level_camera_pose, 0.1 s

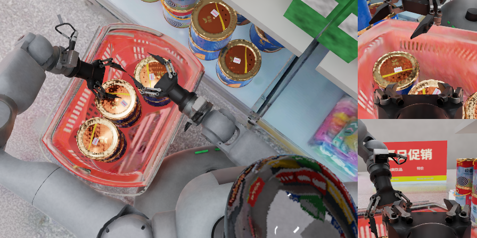R -115 1118 342, -77 6 64, 64 0 77, 85. L -179 1215 306, 70 71 -12, -16 -1 -99, 84. Camera 1327, 0 99 16, 100 0 0
R471780335423506564564500577085 L455804327570571488484499401084

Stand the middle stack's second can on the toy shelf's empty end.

R462788329423509563563500577085 L445804323557581484473500404085
